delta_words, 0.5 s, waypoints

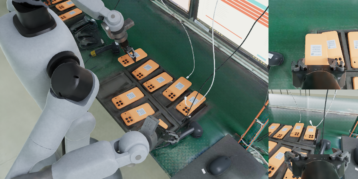R 147 886 552, 52 58 63, 77 -1 -64, 102. L -17 978 1061, 28 94 19, 58 -1 -82, 77. Camera 1063, 0 77 64, 100 0 0

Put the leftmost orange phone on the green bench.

L right 51 down 29 away 115 cw 2 close 41
